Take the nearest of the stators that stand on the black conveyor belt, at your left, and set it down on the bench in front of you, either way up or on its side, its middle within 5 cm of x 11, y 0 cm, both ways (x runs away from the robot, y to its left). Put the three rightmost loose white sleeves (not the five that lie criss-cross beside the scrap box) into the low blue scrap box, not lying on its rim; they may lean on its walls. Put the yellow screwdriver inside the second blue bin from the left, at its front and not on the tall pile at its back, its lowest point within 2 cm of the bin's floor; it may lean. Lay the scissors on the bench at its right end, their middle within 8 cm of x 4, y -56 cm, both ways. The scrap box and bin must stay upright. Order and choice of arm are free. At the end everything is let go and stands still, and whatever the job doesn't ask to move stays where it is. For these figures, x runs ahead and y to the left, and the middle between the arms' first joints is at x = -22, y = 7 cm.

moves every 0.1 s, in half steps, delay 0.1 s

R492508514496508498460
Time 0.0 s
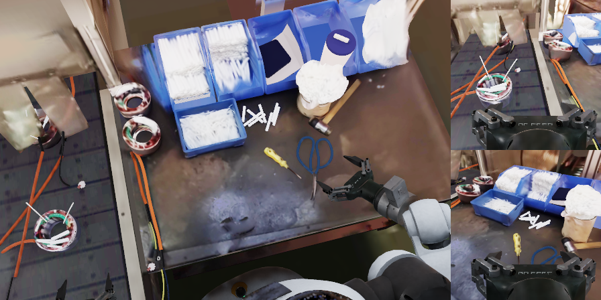C570 R567771335447559561575500566102e626729202 L413770267487559580599502515102e474722132

R486516529490516498460
R465520552486524498460e615466614
R457526571482532497460e679422693
R451552570471538492466e664436752
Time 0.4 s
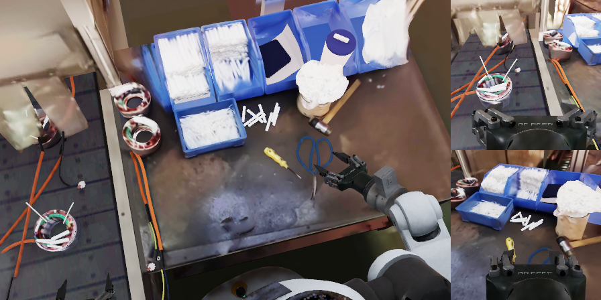C570 R566772342454562564582503557062e629732208 L413770267487559580599502515102e474722132

R449570574462546488478e605480790
R451580584459550485492e535530797
R457586590456554481500e467572783
R461584597455556479500e408600757
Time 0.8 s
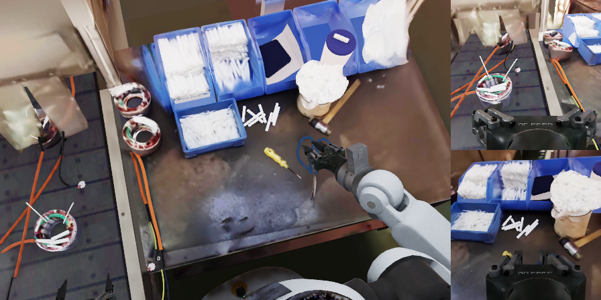C570 R556778356467570563593512535029e644731245 L413770267487559580599502515102e474722132

R455572600457554479500e363604731
R445558605461552484500e339592705
R434544604468546489500e357536698
R437534597475540494500
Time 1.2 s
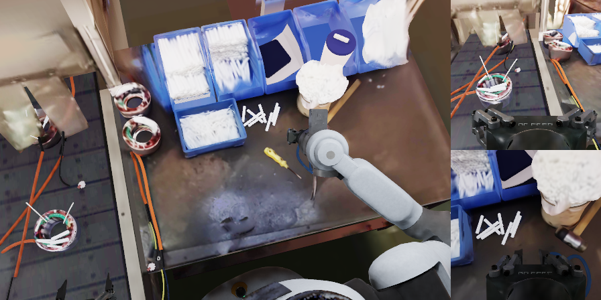C570 R551791370493586551600507501029e628746278 L413770267487559580599502515102e474722132

R461536588477538492500
R486526574484530491500e456408634
R491518557489522491500e457438586
R498510530493512495500
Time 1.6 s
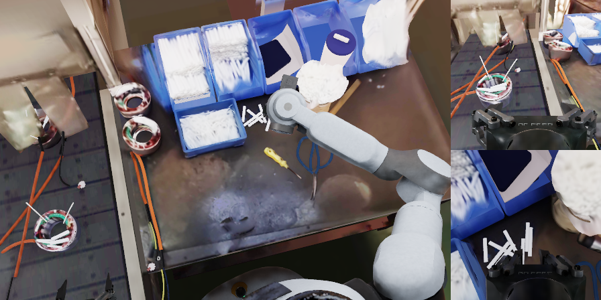C570 R540798386507594534596502473029e613733313 L413770267487559580599502515102e474722132

R500502511
hold
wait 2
R506516511500498500500
R508532521
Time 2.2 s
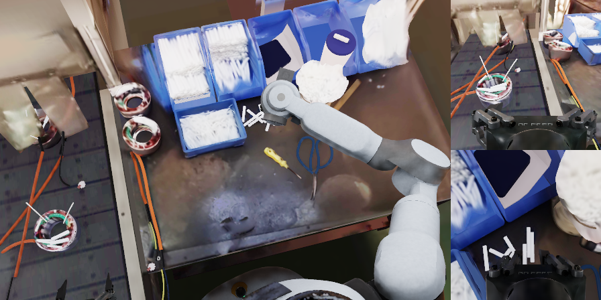C570 R539799389509594532596501470029e610730317 L413770267487559580599502515102e474722132

R513544525501498498500
R511550520e500488511
R509546515e499484513
R512534518
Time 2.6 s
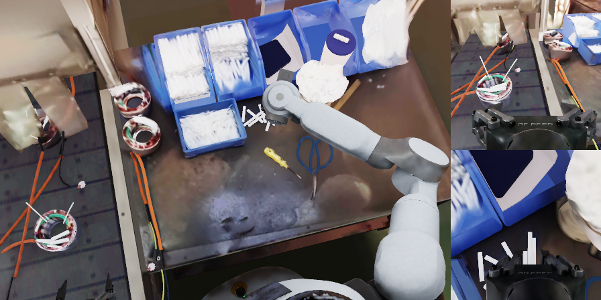C570 R540806393509594533596501472029e610729318 L413770267487559580599502515102e474722132

R506518511500500500471
R501508503500498500471
R497500501500498500481
R498500499500500500489
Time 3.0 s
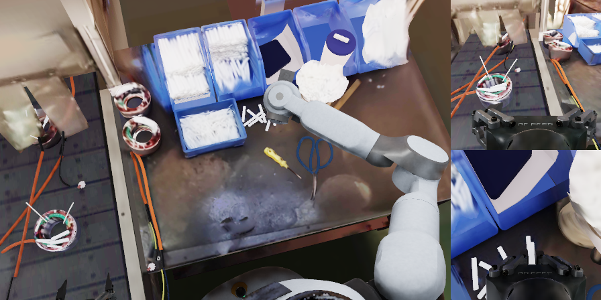C570 R542811395509594533596500472011e610728319 L413770267487559580599502515102e474722132

R500500500500500500490
R500500500500500500490
R498500499500500500490
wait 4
R500478500
R500456500
R490416502
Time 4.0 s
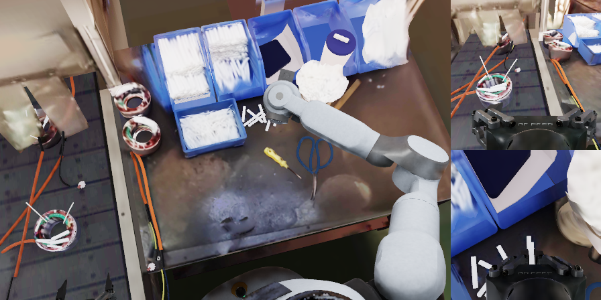C570 R542809394510594532596500472010e610728319 L413770267487559580599502515102e474722132

R482390501
R439406491e479462534
R404438481e457442556
R380474466
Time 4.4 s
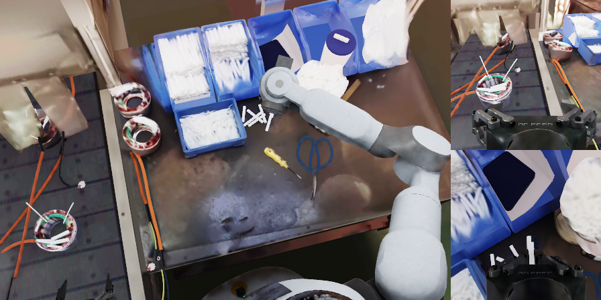C570 R535792393509594532595501470010e607722324 L413770267487559580599502515102e474722132

R381486469503494499491
R378500466
R380500466e399464538
R383502470e396468530
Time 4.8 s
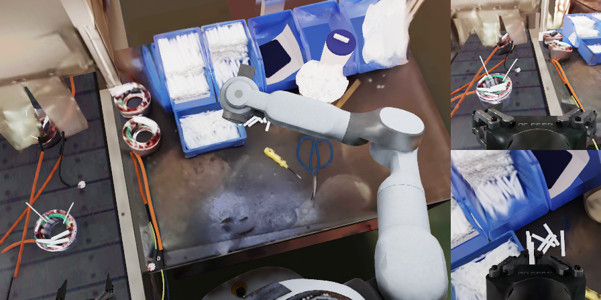C570 R510790385508594532596501472009e591715332 L413770267487559580599502515102e474722132

R387502474
R417528480
R447550486
R484562497e470496500
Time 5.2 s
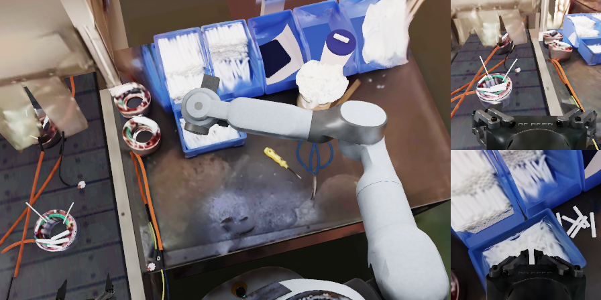C570 R490792380508594533596501473009e574713335 L413770267487559580599502515102e474722132

R497560497e481490503
R506528507
R501510503
hold
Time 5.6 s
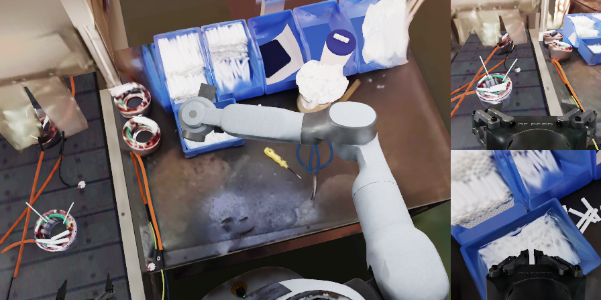C570 R489801380509594533596500473009e570713335 L413770267487559580599502515102e474722132

hold
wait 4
R500500500500500500514
R500500500500500500513
R500500500500500500510
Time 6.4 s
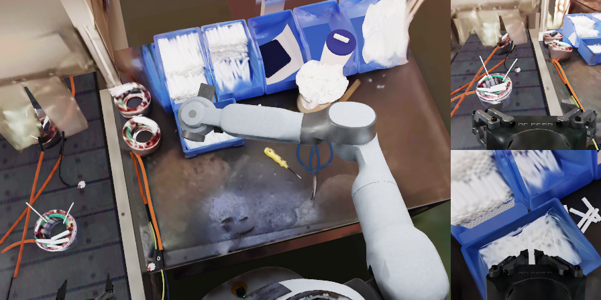C570 R489802380509594533596501473011e570713335 L413770267487559580599502515102e474722132

hold
hold
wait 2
R500478500
R500458500
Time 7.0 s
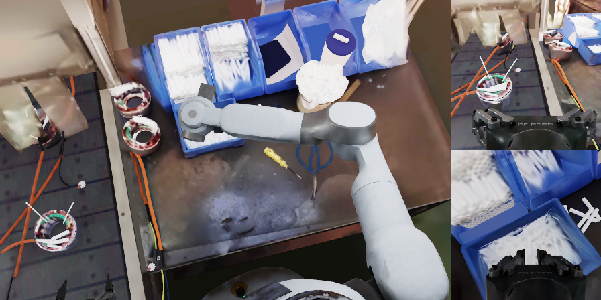C570 R489801380509594533596500473021e571712336 L413770267487559580599502515102e474722132

R529438499
R559432495e566442519
R595458490e597446513
R612482491503500499500
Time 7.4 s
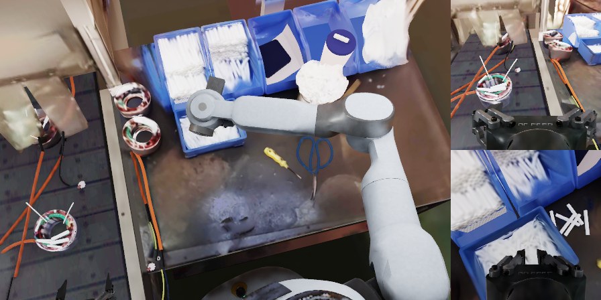C570 R497791379509594533596501472021e580706337 L413770267487559580599502515102e474722132

R627504482
R623504481500502500500
R614518481
R606534482
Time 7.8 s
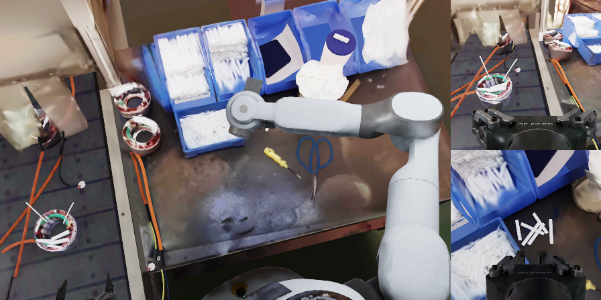C570 R521790377509594533596501471021e601701335 L413770267487559580599502515102e474722132

R565546486498502499500e546494483
R530552491e510498496
R508530497
R504510500
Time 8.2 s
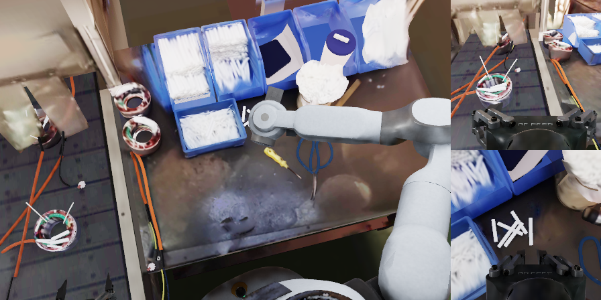C570 R531798375510594532595501470021e610701332 L413770267487559580599502515102e474722132

hold
hold
R505516513
R509530525
R514544528
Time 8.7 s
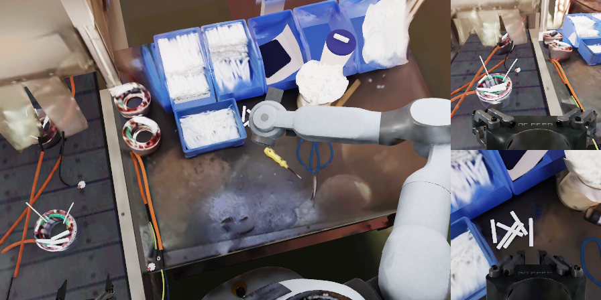C570 R532800377509594533595501470021e610701332 L413770267487559580599502515102e474722132

R512548527501498498500
R511544520
R510538513
R506522507500500500479
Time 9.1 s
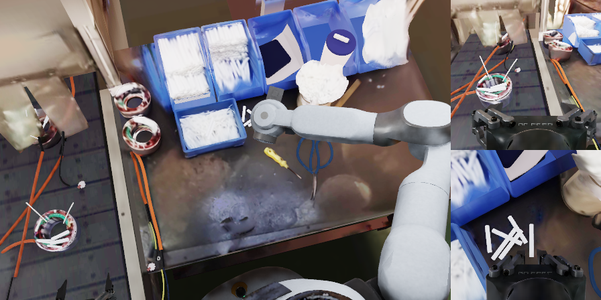C570 R533808381509594533596501471021e608704332 L413770267487559580599502515102e474722132

R504510502500500500479
R502502501500500500487
R503502499500500500494
R503500499500500500495
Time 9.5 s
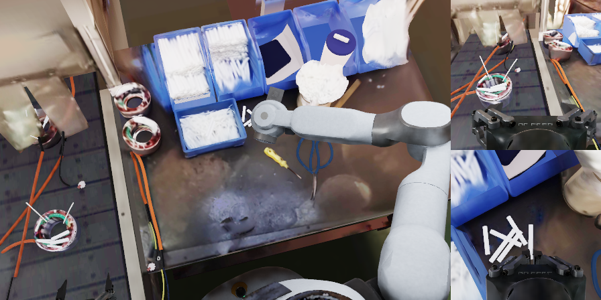C570 R534811382509594533596501471006e608704331 L413770267487559580599502515102e474722132

R503500499500500500495
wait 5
R500476500
R500450500
R484408502
R471384501500498500495
R421408497
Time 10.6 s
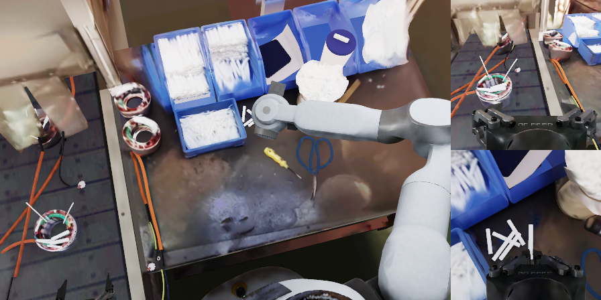C570 R534799381510594532596500471005e608701332 L413770267487559580599502515102e474722132

R382450491
R360486482499496502495
R364496488
R399522492
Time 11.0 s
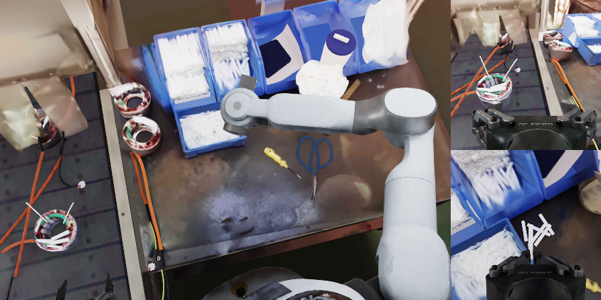C570 R511790379509594533596501473005e594700337 L413770267487559580599502515102e474722132

R429544494
R470562498
R490562498
R504538502
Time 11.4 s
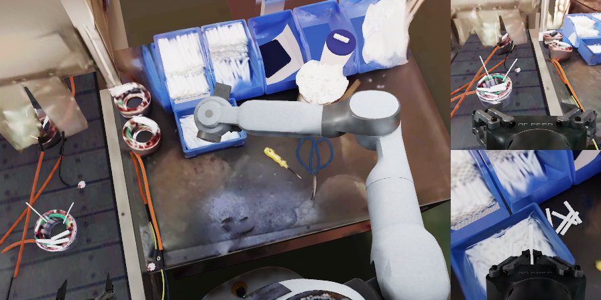C570 R498797378508594533596501473005e580704338 L413770267487559580599502515102e474722132

R502514501
R498500504
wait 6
R500498500501498498515
R500500500501498498515
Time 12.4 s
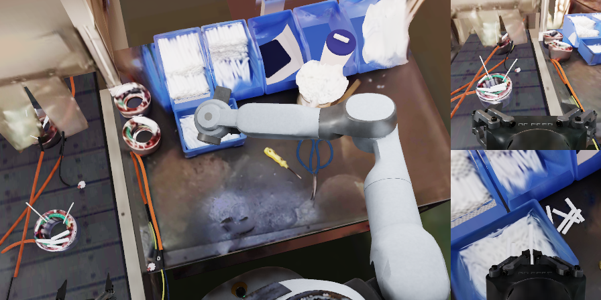C570 R499801378509594533596501473006e579706338 L413770267487559580599502515102e474722132

R500500500500500500512
hold
hold
hold
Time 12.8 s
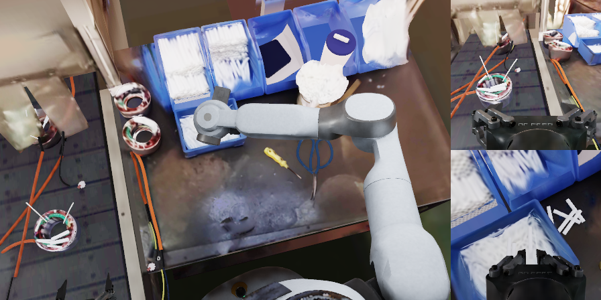C570 R499801378509594533596500473019e579706338 L413770267487559580599502515102e474722132

hold
R503478499
R501458498
R519438486502486501527
R540434471502472501527
R579460451503454499519
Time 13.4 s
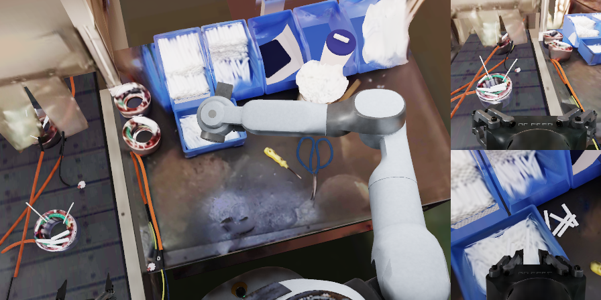C570 R501793377507594534598501479033e586702338 L413770267487559580599502515102e474722132

R596484437504442502505
R611502423502440501500
R609500422503440499500e654462433
R609500422503440499500
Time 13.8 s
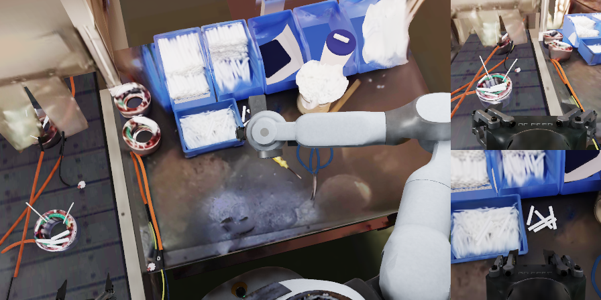C570 R520789366492593537598502518045e614695330 L413770267487559580599502515102e474722132

R609502422502440501500
R599512431502442501500
R589522438501444498500
R556538461501460498500
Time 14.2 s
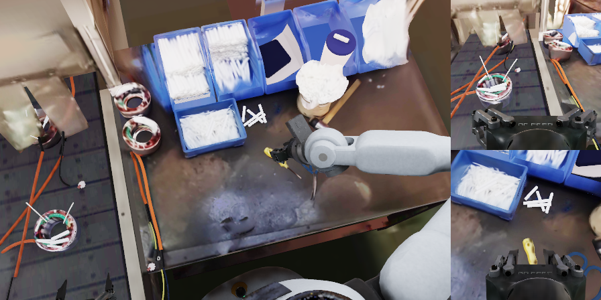C570 R539790353475591533581501559045e640688312 L413770267487559580599502515102e474722132

R528548479498474499500
R509532489498486499500
R510514498
R503502497
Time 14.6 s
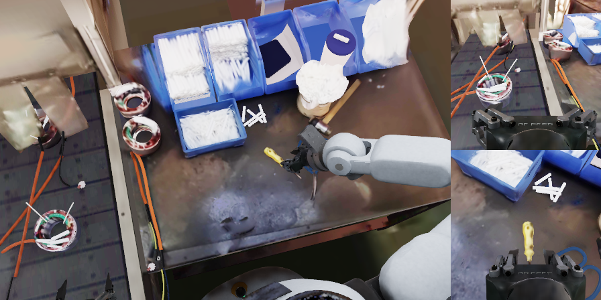C570 R544796349470591528570500572045e645687306 L413770267487559580599502515102e474722132

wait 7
R489520506500494500500
R479538513500490500500
R479550519500492500500
R482550521500494500500
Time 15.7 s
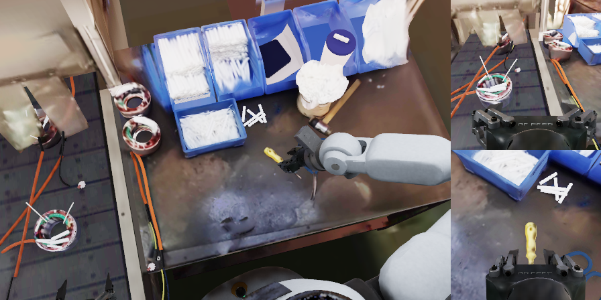C570 R542801350469591527566500575045e643688309 L413770267487559580599502515102e474722132

R486546518
R489540515
R494522508501500498460
R498508504501500498460e489496511
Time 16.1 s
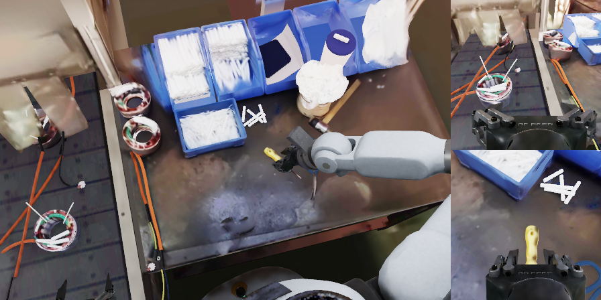C570 R539809353468591526564501577040e638691314 L413770267487559580599502515102e474722132

R500500504500500500465e494492508
R500500504500500500480
R499500506500502500480
R498500506500502500480
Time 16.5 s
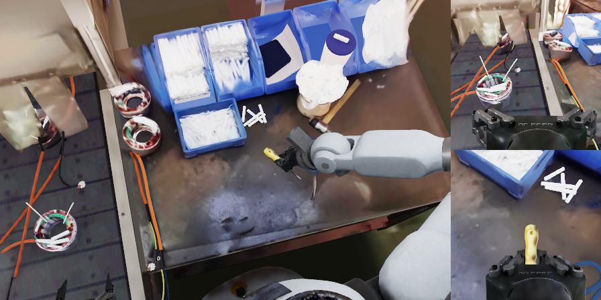C570 R539810353469591526564501577020e637691315 L413770267487559580599502515102e474722132

R498500504
R500500504
R500500504
R500500504
R500500504
R500500504
R500500504
hold
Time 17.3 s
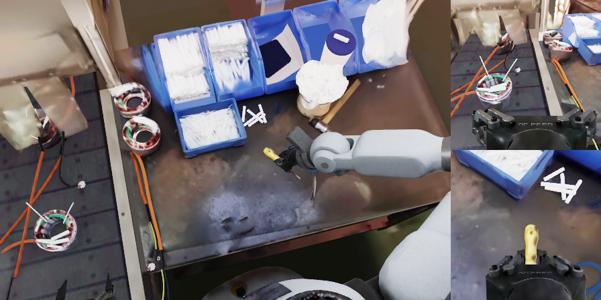C570 R539810353469591526564501576020e637691315 L413770267487559580599502515102e474722132

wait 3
R500474500
R500448500
R492402503
R490374504
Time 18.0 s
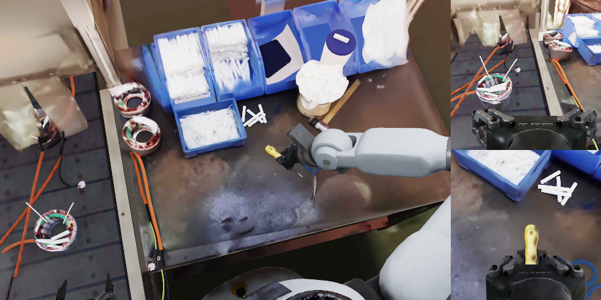C570 R540804353470592525565500576020e638689314 L413770267487559580599502515102e474722132

R463390547
R443424584
R432460614
R432480623
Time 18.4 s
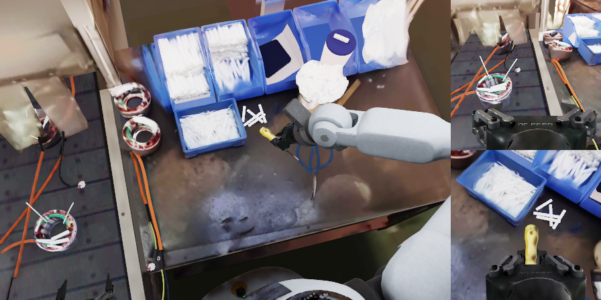C570 R532786364469592525565501576020e636683317 L413770267487559580599502515102e474722132

R434492624
R433492626
R433490626
R433490628
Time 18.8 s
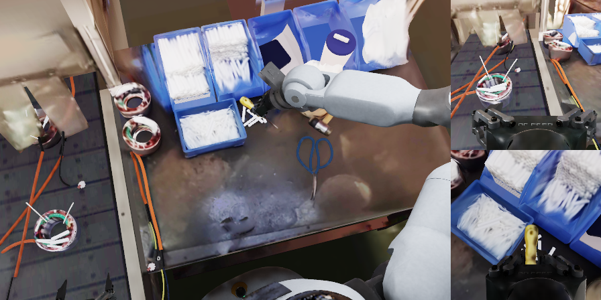C570 R518784387468592525564501577020e616678331 L413770267487559580599502515102e474722132

R438492630
R444494633
R460508635
R471520635
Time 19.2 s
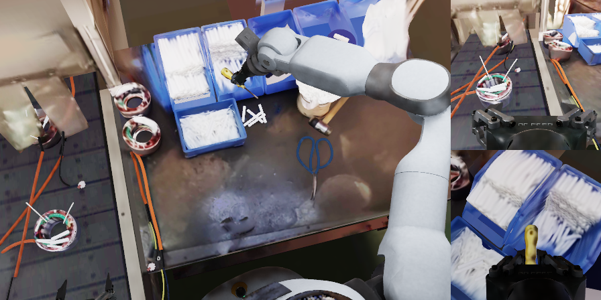C570 R505783411468591525564502577020e592676339 L413770267487559580599502515102e474722132

R490556591
R500580552
R505592515
R503584503e458548495
